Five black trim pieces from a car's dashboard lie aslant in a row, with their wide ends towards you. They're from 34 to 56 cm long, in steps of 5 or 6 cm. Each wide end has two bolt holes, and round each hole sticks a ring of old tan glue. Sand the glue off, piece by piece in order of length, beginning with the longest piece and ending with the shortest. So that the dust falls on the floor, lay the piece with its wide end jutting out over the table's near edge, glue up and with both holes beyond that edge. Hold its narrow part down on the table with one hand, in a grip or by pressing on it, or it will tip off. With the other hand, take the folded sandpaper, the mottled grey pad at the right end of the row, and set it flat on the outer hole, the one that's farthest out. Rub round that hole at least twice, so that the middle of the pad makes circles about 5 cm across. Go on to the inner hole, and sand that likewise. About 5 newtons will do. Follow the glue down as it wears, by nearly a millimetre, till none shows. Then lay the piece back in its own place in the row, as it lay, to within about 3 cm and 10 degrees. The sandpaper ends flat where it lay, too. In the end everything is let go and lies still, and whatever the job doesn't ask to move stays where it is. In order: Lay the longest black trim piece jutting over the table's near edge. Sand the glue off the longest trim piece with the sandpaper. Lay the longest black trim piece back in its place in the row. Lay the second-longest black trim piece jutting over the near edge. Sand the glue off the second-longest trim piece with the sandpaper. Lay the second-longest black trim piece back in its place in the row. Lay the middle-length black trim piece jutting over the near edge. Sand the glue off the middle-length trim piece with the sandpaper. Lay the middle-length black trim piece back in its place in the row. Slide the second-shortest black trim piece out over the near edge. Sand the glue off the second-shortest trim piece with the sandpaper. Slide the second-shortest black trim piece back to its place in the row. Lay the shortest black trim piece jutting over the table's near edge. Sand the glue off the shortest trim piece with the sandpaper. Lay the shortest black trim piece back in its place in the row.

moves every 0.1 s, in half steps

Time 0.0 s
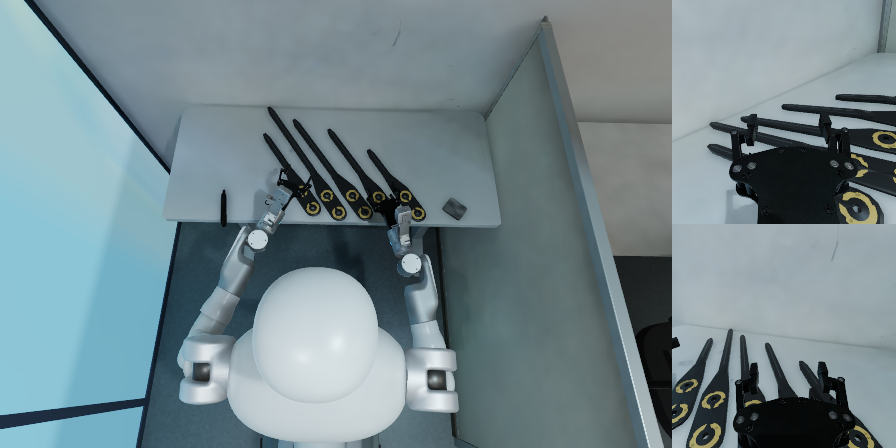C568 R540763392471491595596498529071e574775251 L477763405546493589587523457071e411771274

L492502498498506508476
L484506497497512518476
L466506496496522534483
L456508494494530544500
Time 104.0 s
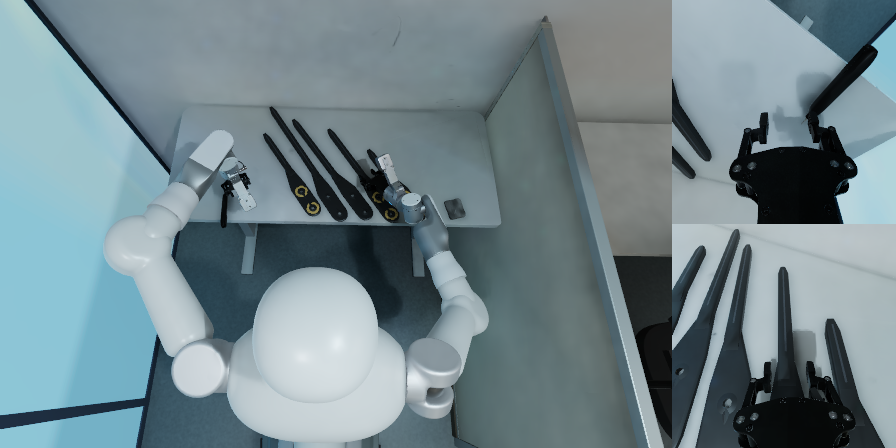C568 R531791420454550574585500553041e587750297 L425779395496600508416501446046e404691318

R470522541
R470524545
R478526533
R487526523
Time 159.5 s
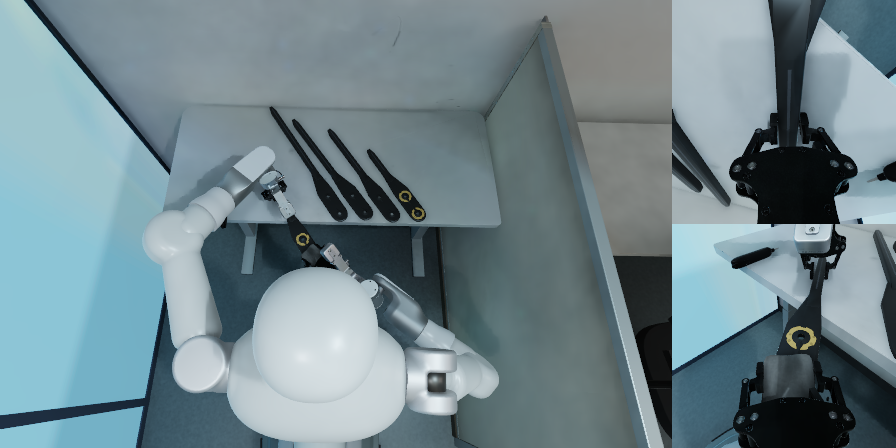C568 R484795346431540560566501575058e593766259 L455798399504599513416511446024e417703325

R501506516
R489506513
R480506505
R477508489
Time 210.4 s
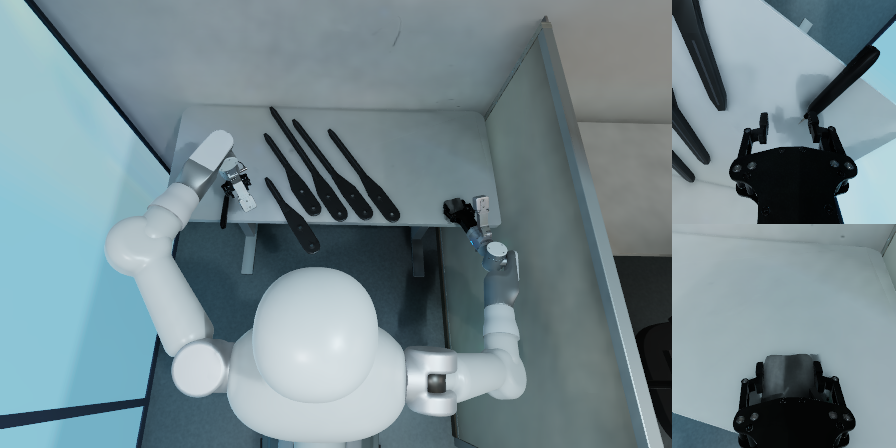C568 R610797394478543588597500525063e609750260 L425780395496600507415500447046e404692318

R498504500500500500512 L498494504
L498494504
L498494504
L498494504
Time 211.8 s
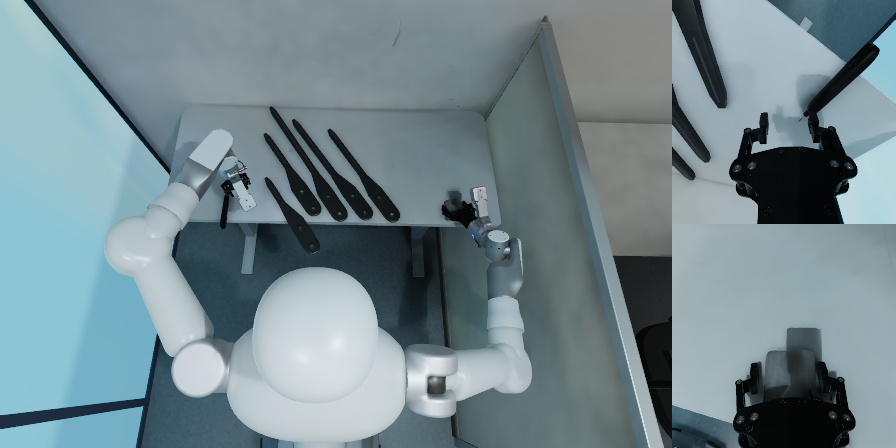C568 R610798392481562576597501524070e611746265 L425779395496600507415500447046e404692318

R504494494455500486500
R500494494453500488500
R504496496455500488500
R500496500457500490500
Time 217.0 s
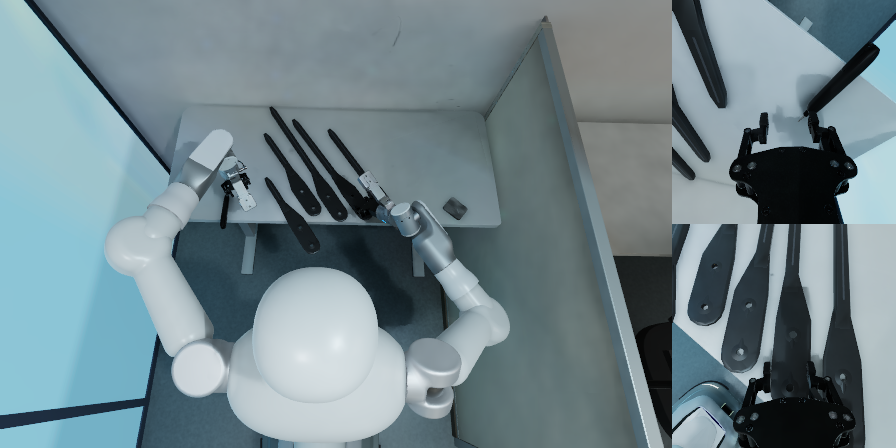C568 R523789390459572556578496562043e597747290 L425779395496600507415500447046e404692318

R351506489513504513500
R351506489511506514500
R353504491513506513500
R351504491513506515500
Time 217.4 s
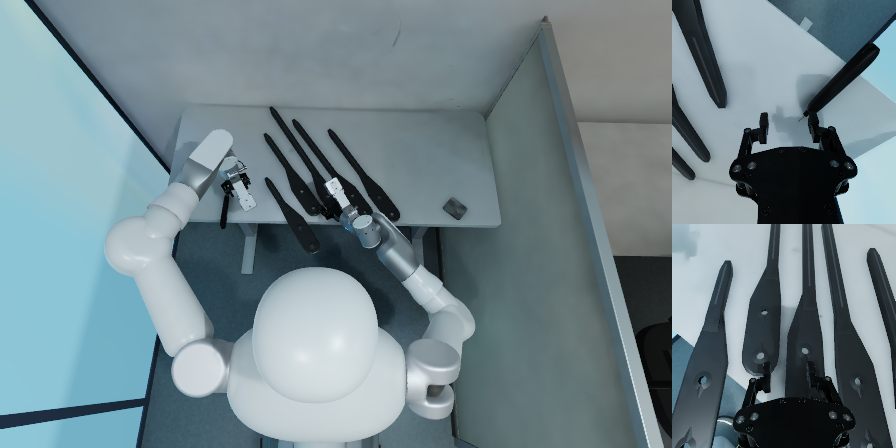C568 R497789390456563564581497558043e581758292 L425779395496600507415500447046e404692318

R353508489511506514500
R359508491511504512500
R365508490511504512500
R400508493506504510500
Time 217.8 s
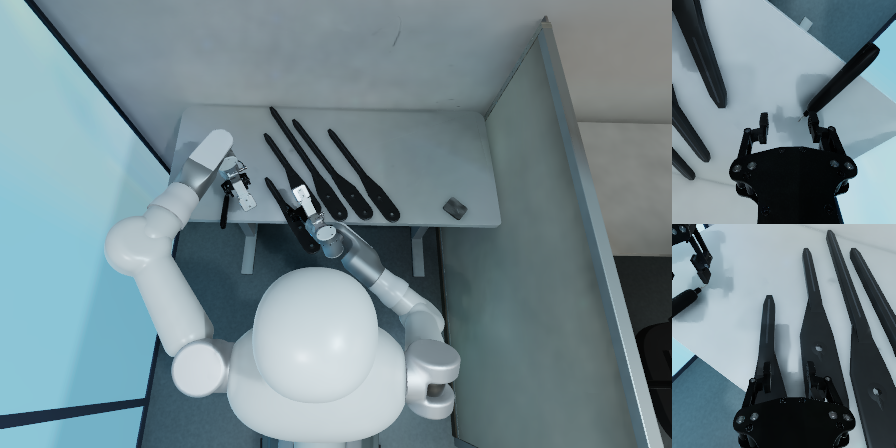C568 R467789389454552572584499554043e561764293 L425779395496600507415500447046e404692318

R428508491502502506500
R468508498
R486504497
hold
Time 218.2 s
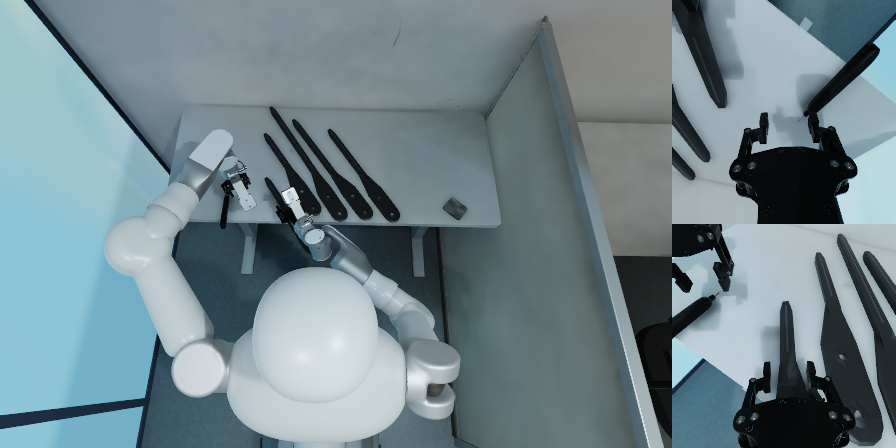C568 R460790388454550573584500554043e554765293 L425779395496600507415500447046e404692318

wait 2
R491510514
R481518529
R474524537
R474528539
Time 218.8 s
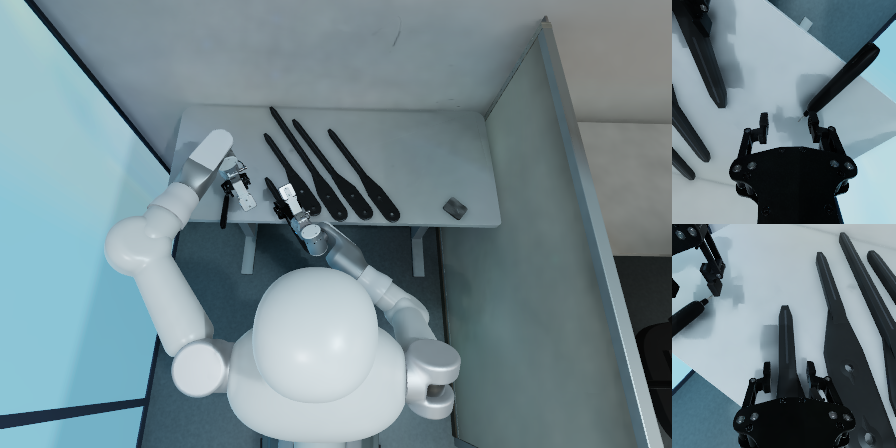C568 R457794394454550573585500553043e550763296 L425779395496600507415500447046e404692318

R481528529
R487528519e487480521
R492518508500500500469e499484518
R498506504502500498469
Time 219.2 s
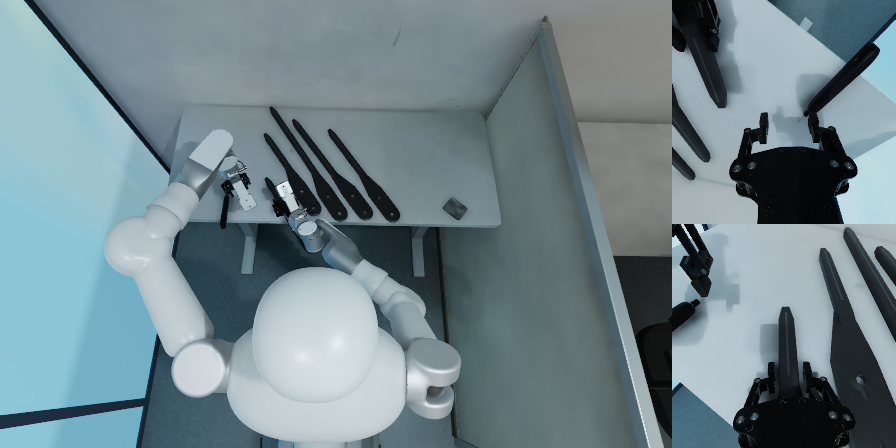C568 R455798397454550573585500553028e548760300 L425779395496600507415500447046e404692318

R500504500500500500479
R502502500500500500488
R502502500500500500488
R502502500500500500488
R500480500
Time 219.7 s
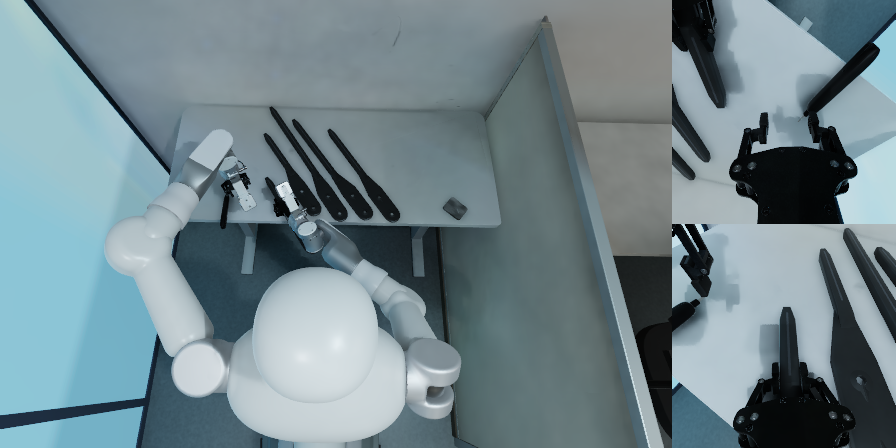C568 R455798397454550573585500553024e548759300 L425779395496600507415500447046e404692318

R500458500
R514444507
R531444515
R575466528
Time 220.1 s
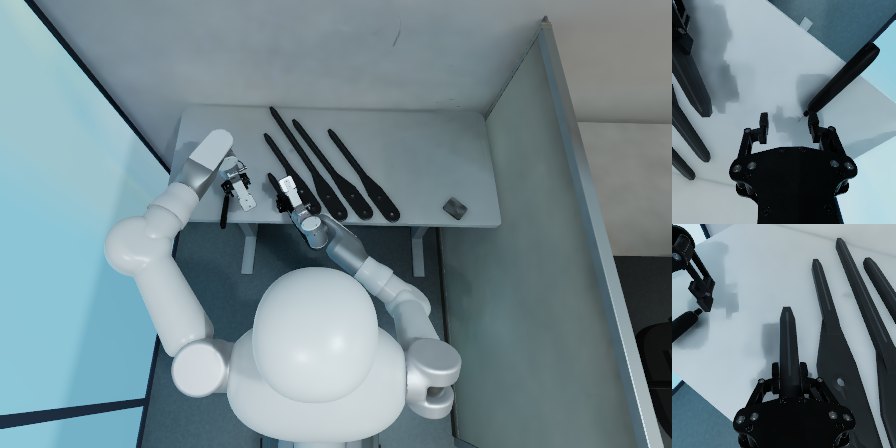C568 R460790399454551573585500553024e553758301 L425779395496600507415500447046e404692318

R604482539e581486510
R632494546e594482506
R634490548502502500490
R636490548
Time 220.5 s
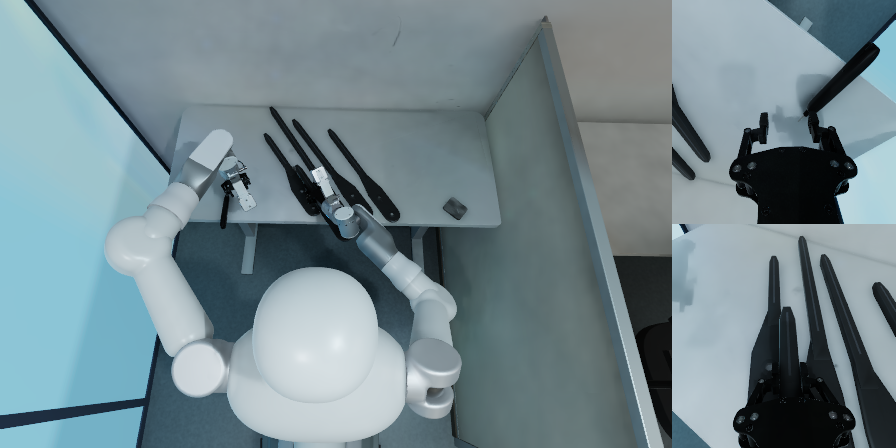C568 R485790407455551573585500553024e570755301 L425779395496600507415500447046e404692318

R636490548
R638490550
R641492551
R640492549
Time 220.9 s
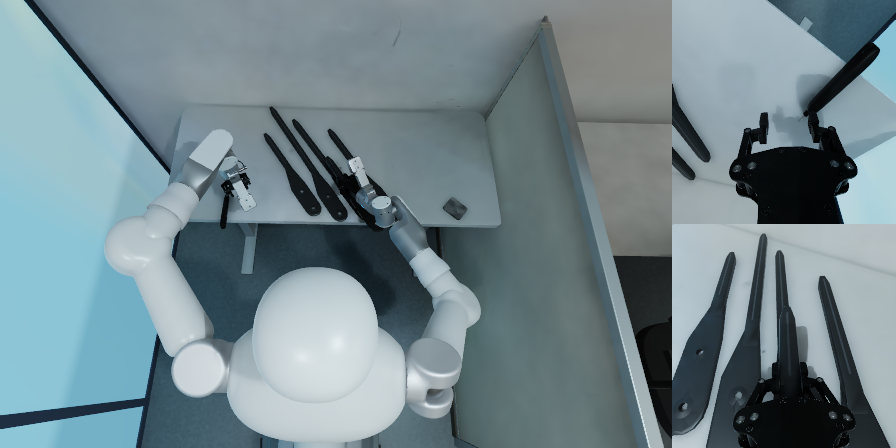C568 R509789415454551573585501553024e583750300 L425779395496600507415500447046e404692318

R640492549502504500490
R640492549
R638492550
R614498541
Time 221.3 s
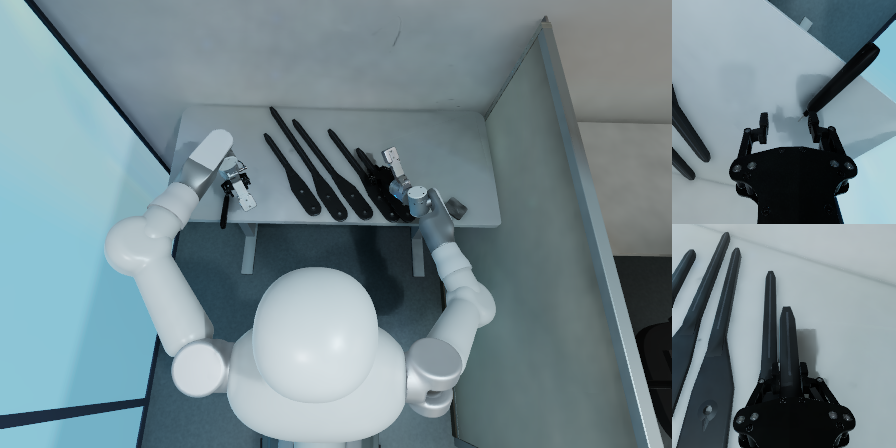C568 R540789425455550574586500552024e590744300 L425779395496600507415500447046e404692318

R588506532
R541522516e486504509
R514534509e478514505
R490522500
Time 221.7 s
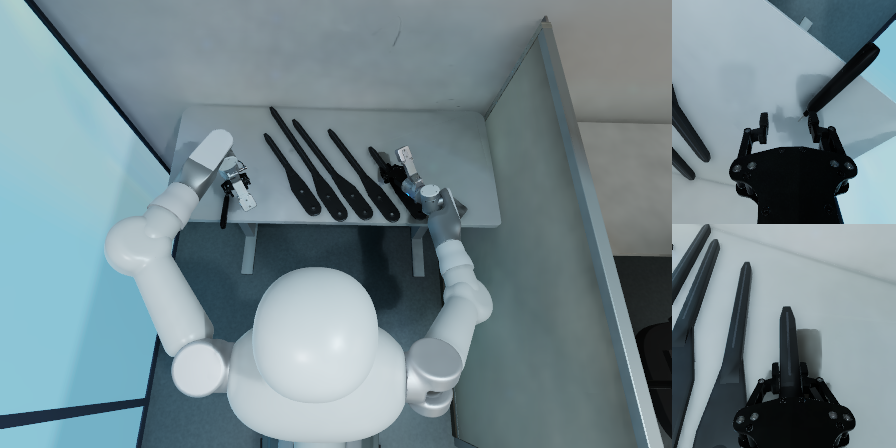C568 R549794428456550574586500551024e589743302 L425779395496600507415500447046e404692318

R496508500
R496496502
R494496500
R492494500
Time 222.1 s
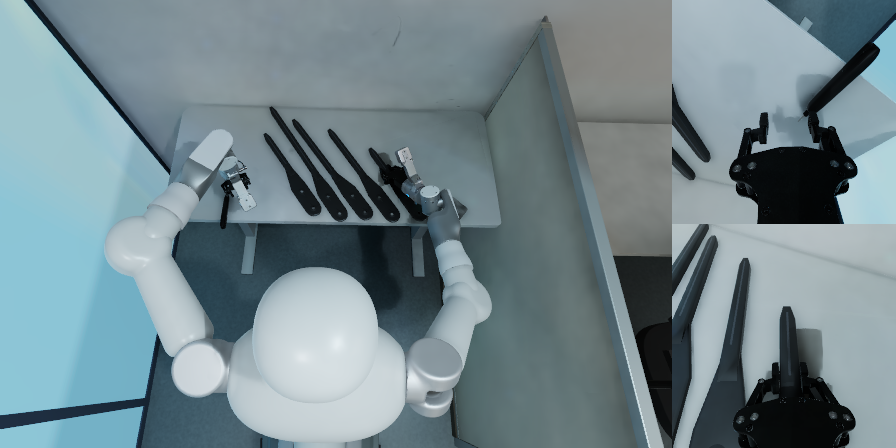C568 R549795428456551574586500551024e588744302 L425779395496600507415500447046e404692318

R494494500
R496496500
R496498500
hold
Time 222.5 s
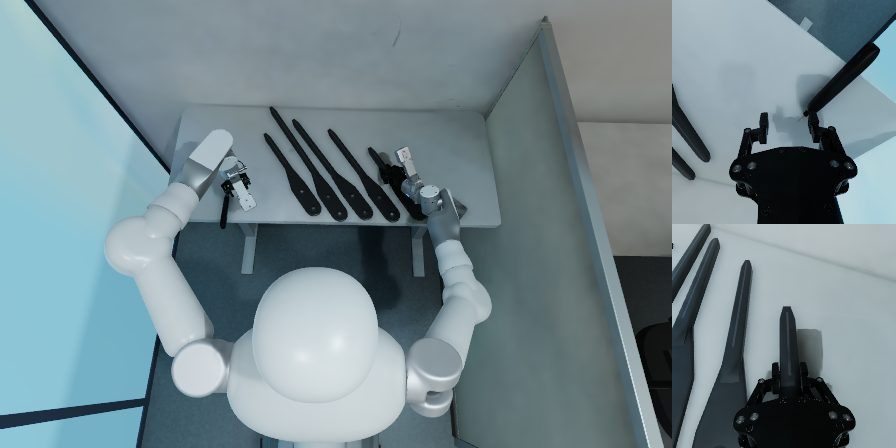C568 R549794428456550574586500551024e588744302 L425779395496600507415500447046e404692318

hold
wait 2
R500506500
R498514500
R500518498
